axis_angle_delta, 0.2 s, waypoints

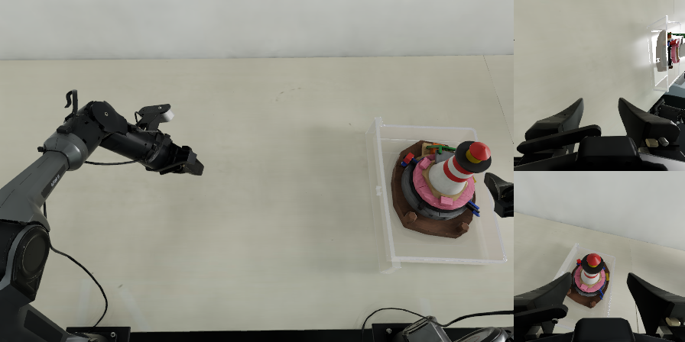R 262 -444 263, 80 7 -59, 17 -98 11, 93. L 346 131 123, 3 -54 -84, -31 -81 50, 57. Camera 9 -10 834, 42 -1 -91, -1 -100 0

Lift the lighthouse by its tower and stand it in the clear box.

right position: -2.4 -0.6 2.8; rotation: -0.66 -0.11 -0.74 8.0; gripper: 9.3
left position: 0.0 0.0 0.0; rotation: 0.50 0.38 -0.78 0.1; gripper: 5.7
